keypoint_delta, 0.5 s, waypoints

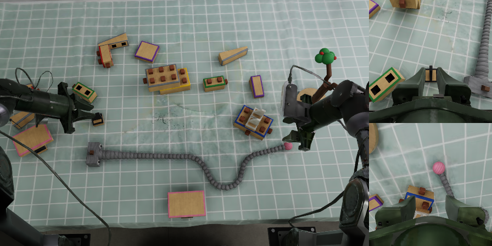R 275 768 295, -30 95 6, -17 1 -99, 47. L -267 786 356, 62 76 17, 27 0 -96, 20. Camera 856, 0 93 38, 100 0 0

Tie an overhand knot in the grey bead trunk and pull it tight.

R508530489522509492542508482 L500500500499500505502500496
